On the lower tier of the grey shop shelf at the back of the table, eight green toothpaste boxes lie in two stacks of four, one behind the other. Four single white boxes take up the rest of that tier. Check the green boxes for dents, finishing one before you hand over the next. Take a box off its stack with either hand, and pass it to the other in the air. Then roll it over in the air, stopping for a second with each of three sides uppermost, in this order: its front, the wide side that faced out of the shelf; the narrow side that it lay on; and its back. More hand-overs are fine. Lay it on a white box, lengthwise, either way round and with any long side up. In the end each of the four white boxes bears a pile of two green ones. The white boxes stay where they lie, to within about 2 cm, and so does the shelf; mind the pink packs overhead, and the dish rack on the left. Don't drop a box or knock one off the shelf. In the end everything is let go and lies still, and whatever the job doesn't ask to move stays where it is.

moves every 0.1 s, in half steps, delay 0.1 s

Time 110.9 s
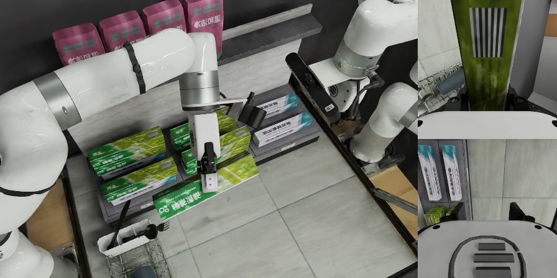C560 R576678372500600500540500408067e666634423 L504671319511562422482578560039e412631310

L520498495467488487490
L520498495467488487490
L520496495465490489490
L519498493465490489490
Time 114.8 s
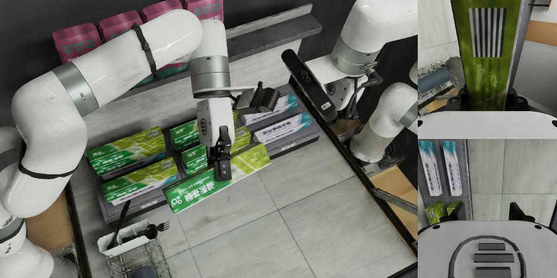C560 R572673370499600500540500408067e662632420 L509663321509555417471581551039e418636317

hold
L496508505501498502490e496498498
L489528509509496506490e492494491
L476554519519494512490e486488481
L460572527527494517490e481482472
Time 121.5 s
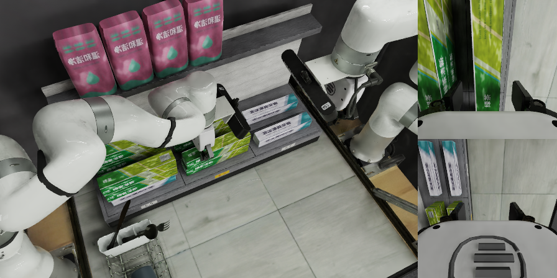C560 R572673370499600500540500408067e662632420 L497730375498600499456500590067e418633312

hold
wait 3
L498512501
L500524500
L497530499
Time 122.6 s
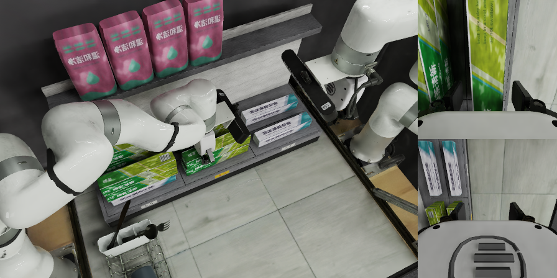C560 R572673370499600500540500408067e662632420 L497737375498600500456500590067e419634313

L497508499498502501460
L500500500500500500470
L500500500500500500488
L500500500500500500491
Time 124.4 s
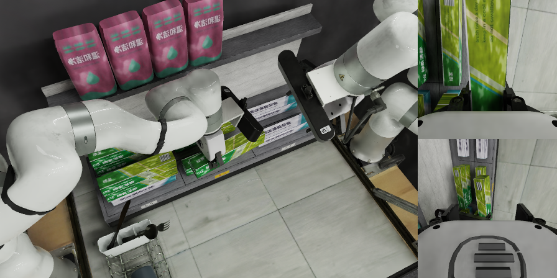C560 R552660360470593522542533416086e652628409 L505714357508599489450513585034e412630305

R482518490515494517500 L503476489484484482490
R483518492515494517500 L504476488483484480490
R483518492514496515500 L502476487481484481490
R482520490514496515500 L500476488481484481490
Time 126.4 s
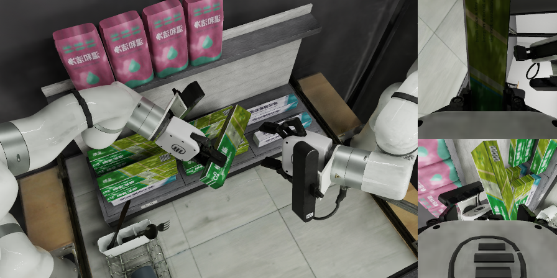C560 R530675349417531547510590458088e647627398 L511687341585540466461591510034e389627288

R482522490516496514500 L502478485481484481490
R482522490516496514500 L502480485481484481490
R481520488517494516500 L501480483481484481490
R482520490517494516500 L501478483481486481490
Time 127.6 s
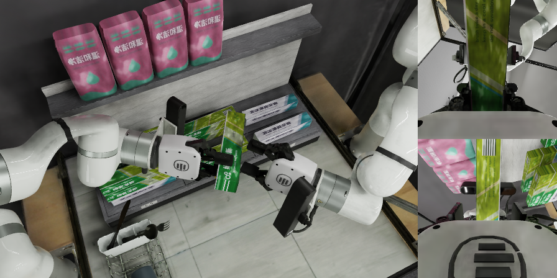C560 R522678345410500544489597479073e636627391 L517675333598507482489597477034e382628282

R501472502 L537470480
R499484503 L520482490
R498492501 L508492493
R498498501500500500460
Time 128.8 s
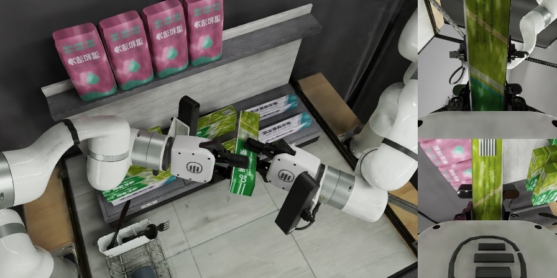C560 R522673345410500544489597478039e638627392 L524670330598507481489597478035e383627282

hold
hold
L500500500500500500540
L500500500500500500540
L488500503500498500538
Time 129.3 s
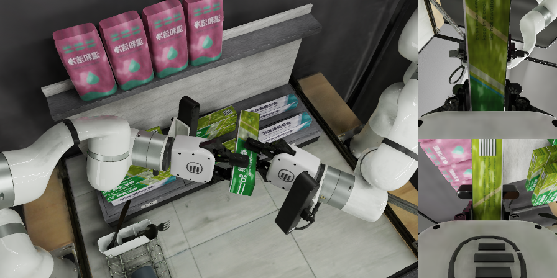C560 R522673345410500544489597479039e639627392 L524670330598507481489597478062e383628282

L475498506500498500519
L470498509500500500507
L471498510
L471498510
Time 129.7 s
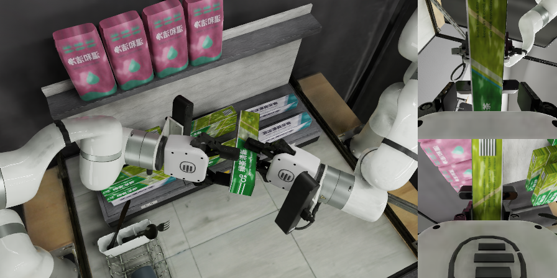C560 R522673345410500544489597479039e639627392 L519670330598507481489597478081e380628280

L470498509
L470498509
L472498508
R500500500507500496490 L475504508504500502492
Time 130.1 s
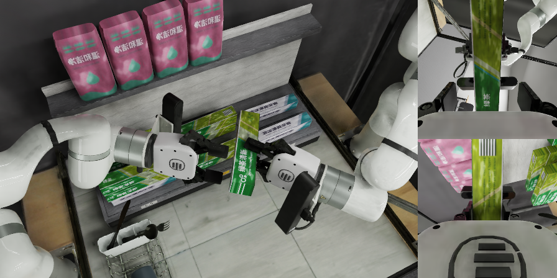C560 R522673345410500544489597479039e639627392 L513669331598507481489597478081e377629278

R500500500513500494490 L477508512506502506492
R500500500520500490490 L478510514509506511494
R500500500527500486490 L478508514513510513500
R500500500522500489490 L478504514515512517500
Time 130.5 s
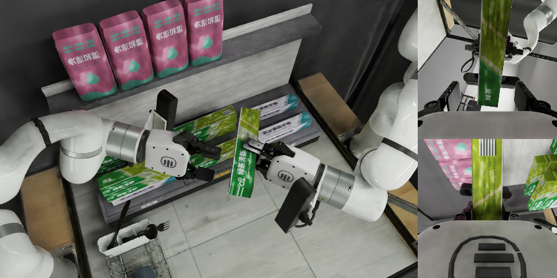C560 R522673345410500544497600494039e639627392 L508672333596516476480597486073e376630276

R500500500515500493490 L478506514516512518500
R499500498508500498490 L481504514517512516500
L479506515517512516500
L479506515518510517500
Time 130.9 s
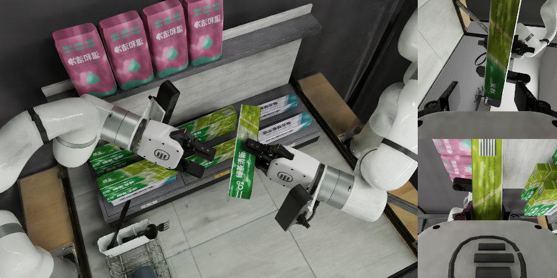C560 R522673345410499545499600500039e638627392 L504674334589532469466594501073e377630277

L479504515516510518500
L479504512516512518500
L481506514518512517500
L479506512518514517500
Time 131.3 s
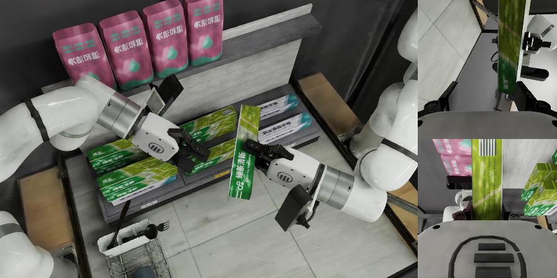C560 R522673345410499544499600500039e638627392 L499676336581549466454587516073e379629277

L479506512516514518500
L481506514515512517500
L481506511517512516500
L481506511517512516500
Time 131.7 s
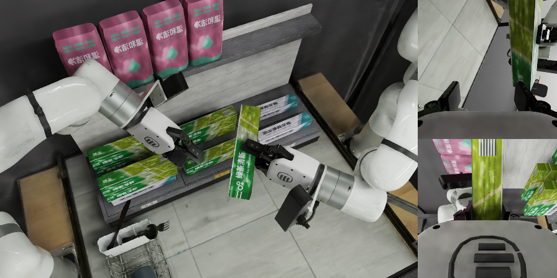C560 R522673345410499544499600501039e638627392 L495678338571562465446579529073e381628279

L481504511515510517500
L489502509510508513500
L498498504509506506500
R512504504494502490490 L492504507506504506494
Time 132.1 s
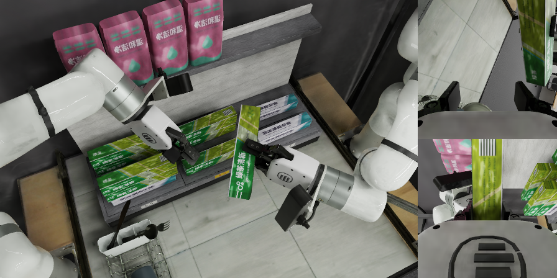C560 R522673345410499544499600501039e639627392 L491680340561572467441569541073e382628280

R523508507489506478490 L488506507506504506494
R527500507485508476490 L485508509509506511495
R526500505482510471490 L484508508513510513500
R525498506481512469490 L486508508516512514500
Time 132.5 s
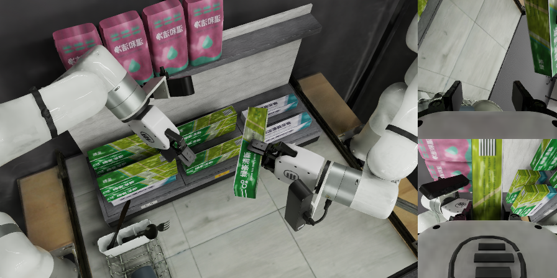C560 R528677346416522549520598491039e642626395 L488681341553579469438561549067e383628280

R524498504482510471490 L485508509516512518500
R524500504482510471490 L486508508516512518500
R525502506482512471490 L488506507518514517500
R525500506481512469490 L486506508516514518500
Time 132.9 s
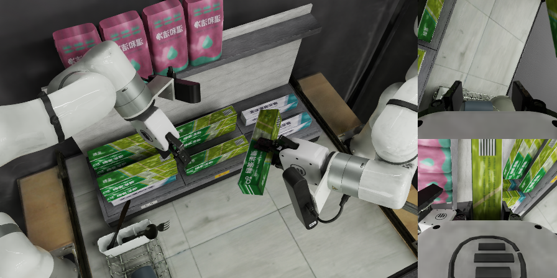C560 R533678348428547551541588476039e645626396 L484684342538589475436546562067e385627282

R525502506481510469490 L486506508515512517500
R523500507482510471490 L486508508515512517500
R523502507484512470490 L487508506516514518500
R523500507483512468490 L487506506518514517500
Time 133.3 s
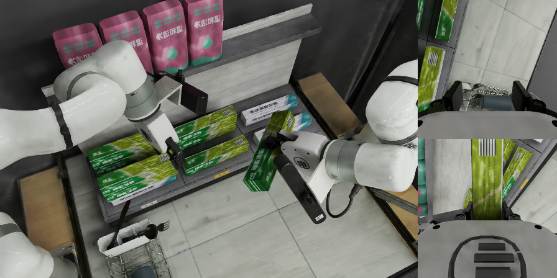C560 R540680349447569549559572462039e644626397 L481686344524596482437529572067e387627283

R522502505481510469490 L487506506517514516500
R522502505482512471490 L487508506515514517500
R522502505485512472490 L488508507515512517500
R511500503490506483490 L493504504509508511500
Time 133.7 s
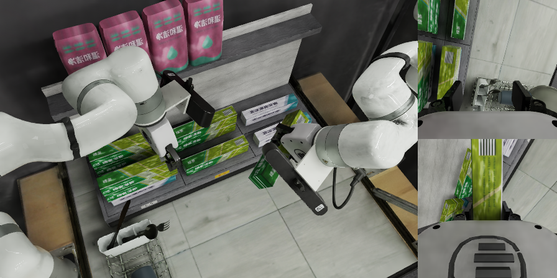C560 R545681350467583544569553451039e642626396 L478687345511599491442514580067e388627283

R509500504491506485490 L494502501508506509500
R518504506489508478490 L491504505512508512500
R513502506489508481490 L492506502510510513500
R512500504490506483490 L490504503509508511500
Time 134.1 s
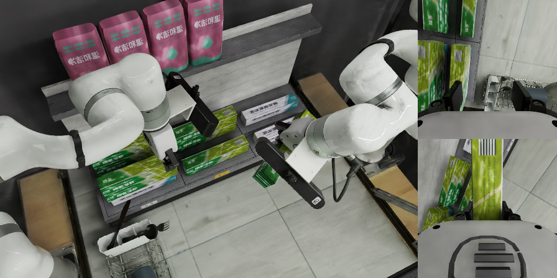C560 R549682351483591538574537443039e640626395 L476688346501600499446502584067e389627283

R512498504492506484490 L491500505508506509500
R509496504492506486490 L493498504507506508500
R510498501492506486490 L493498504507506508500
R505498501495504491490 L495498503506504506500
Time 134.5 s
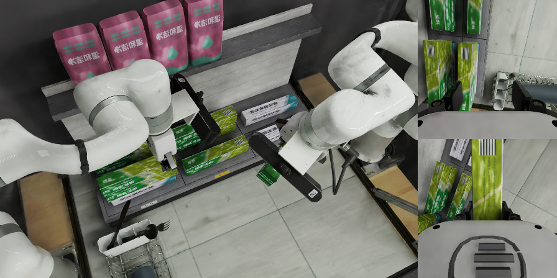C560 R552682351494594533575526439039e638627395 L474688347496600504450495586067e390627283

R514488503491506482490 L485488507508506509500
R530478507485510472490 L472478512513510513500
R513480506484512474490 L483480510511510510500
R504488502486510478490 L493490504506506506500
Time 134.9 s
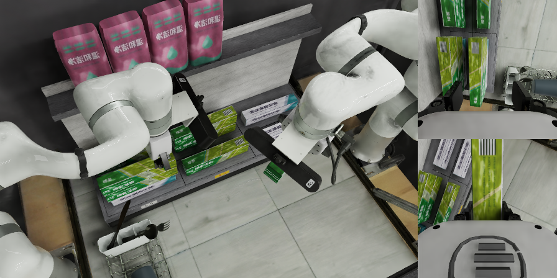C560 R557679352514596524574506433039e634627393 L470685349488599512456484589067e390627283

R498498501494504487490
R495498503
hold
hold
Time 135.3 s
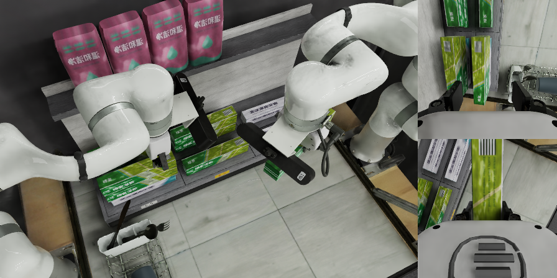C560 R556678353520596521573500431039e631627392 L470685349487598513457483589067e390627283

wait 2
L508514514e508498509
L530552550e533496536
L549604588e560498569
L550646605e577504589
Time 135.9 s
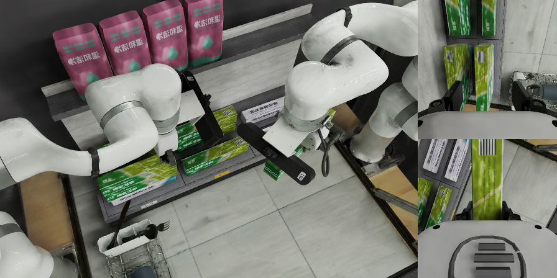C560 R556678353520596521573500431039e631627392 L477694360488598515458482589067e396627290

L541664599e581514591
L526650578e571520578
L511602545e546516552
L506544513e518508522
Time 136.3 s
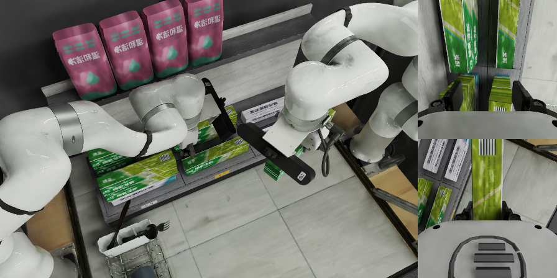C560 R556678353520596521573500431039e631627392 L483723376487598513457482589067e408629303

L504508500
hold
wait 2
R499498491491504496490 L500504512
R497496483480508491490 L500508523
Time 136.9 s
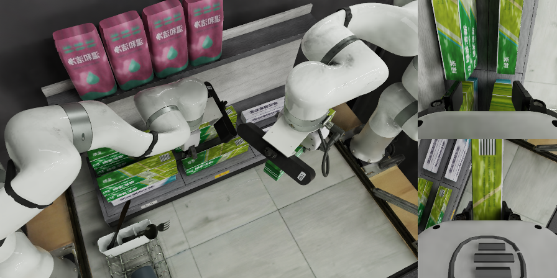C560 R557678352521596520573499431039e631628392 L484724376487598513458483589067e410630306

R493494488473512486490 L500510528
R493494488467514485490 L500510528
R493492488467514485490 L500510528
R494494487469514484490 L499510529
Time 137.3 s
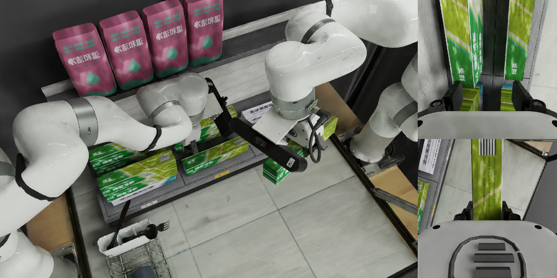C560 R556677347533594493565472429039e628628393 L484726382487598513458483589067e412631309

R494494487469514484490 L500510528
R493494488469514484490 L500510528
R493496488469514484490 L500510528
R495498489468514482490 L500510528
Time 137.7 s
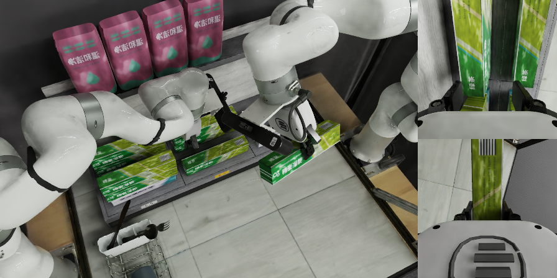C560 R555675344541586471555451432039e627628395 L484727387487598513458483589067e414632312

R495496489468514482490 L499514526
R495498489469512484490 L499516526
R497498488469512484490 L497522518
R497496488470514481490 L496526512
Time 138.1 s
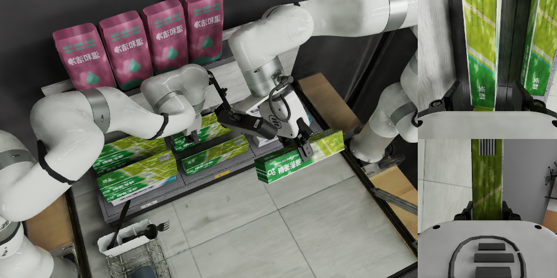C560 R555673339547568444540427445039e625628396 L484731393487598513458482589067e416634315

R495496489470514481490 L492528507
R494498487468512482490 L491530505
R496498486468512482490 L493530504
R497498488470514481490 L493530504
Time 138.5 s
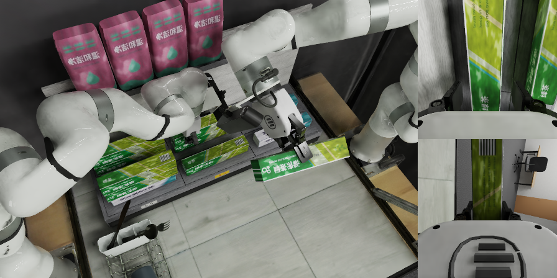C560 R553671336549545425525411462039e624629397 L484736394487598513458482589067e417635317

R497498488468514482490 L495518503501498502460
R497498488468512482490 L496506500501498502460
R497498488469512479490 L499498498500500500470
R496498486467512480490 L497498499500500500487
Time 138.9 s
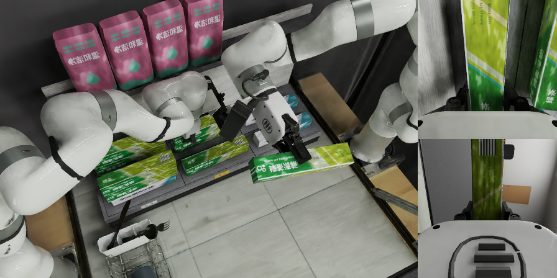C560 R552669332545519413510402484039e623629398 L483738394486598514457482589037e418636318

R499502494472510484490 L498498501500500500490
R502504499477510486490 L498496501500500500490
R501502502488506491490 L500492500500500500490
R503504501 L500488500
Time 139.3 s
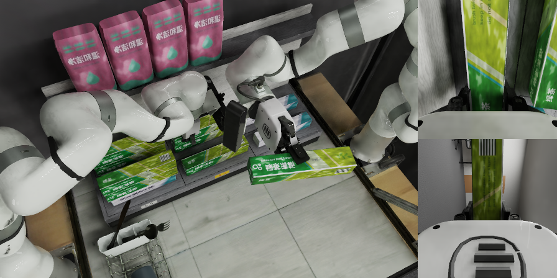C560 R552669331540500409500400500039e622629398 L483737394486598514457482589036e418635318

L502488499
L504488495
L505490492
L506490491
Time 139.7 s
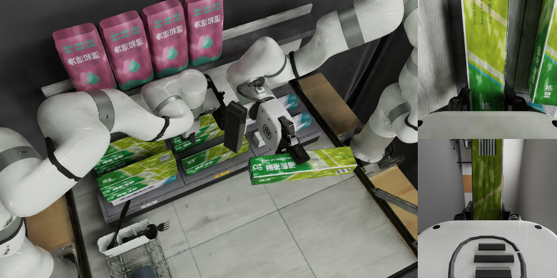C560 R552669331540500409500400500039e622629398 L483736394486598514457482589036e417635317

L506492491
L506494491
L505494490
L505494490
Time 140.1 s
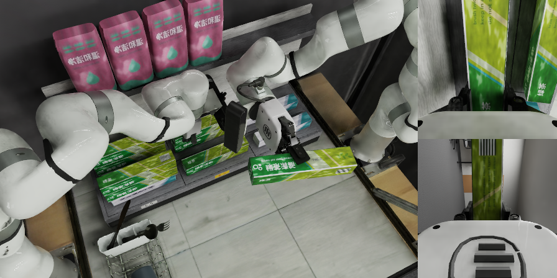C560 R552669331540500408500400500039e622629398 L484734392486598514457482589036e417635316

L505494490
L505494490
L503496493
hold
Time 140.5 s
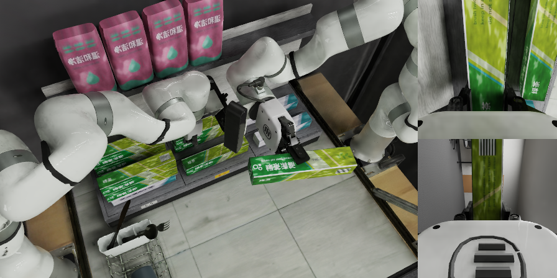C560 R552669331540500408500400500039e622629398 L485733390486598514457482589036e417634315

R505502504503500501490 L503498493
R510502508 L504496491
R510500508503502501490 L505494490
R510500508504502500490 L505494492
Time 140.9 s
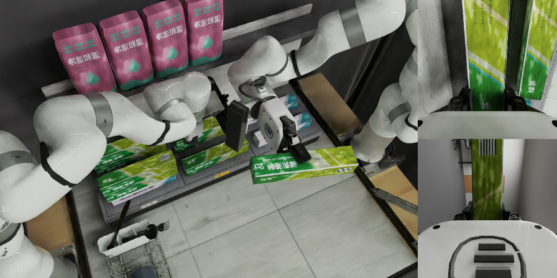C560 R554670332540501408501400499039e623629398 L485733389486598514457482588035e417634315

R506500506 L504496495
R502500503507502500490 L502498496
R502502503514504501490 L502498496
R505498504517504501490 L504496495
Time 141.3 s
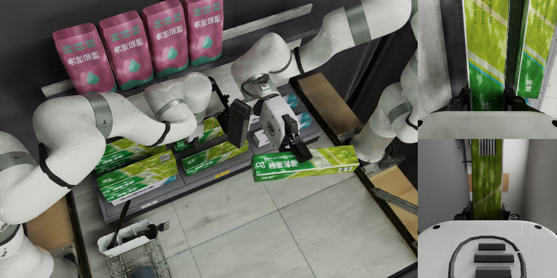C560 R554670333538507408500400492039e626628399 L486732388486598514457482589035e416634314

R507498503519504500490 L503496493
R507498500519504500490 L502496496
R507498500517504501490 L502498496
R505498501517504501490 L502498496
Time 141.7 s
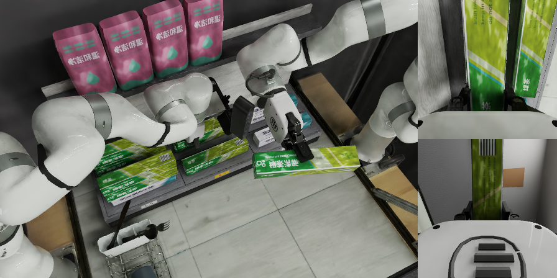C560 R555671334535520408499402478039e632627399 L486732387486598514457482588035e416634314

R505498501519504500490 L502498496
R505498501520504502490 L502498496
R505498501518504503490 L501498495
R504498500518504503490 L503498493
